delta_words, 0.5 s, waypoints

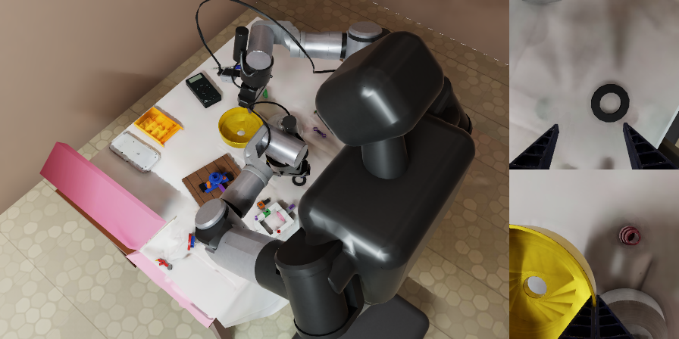R -21 1042 827, -18 98 3, 43 6 90, 3. L 104 1106 625, 18 94 27, 98 -14 -16, 62. Camera 1153, -1 86 50, 100 1 0

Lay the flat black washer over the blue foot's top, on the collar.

R right 0 tipaway 0 close 3 L right 28 down 10 away 4 tipaway 4 cw 15 tipleft 7 open 1
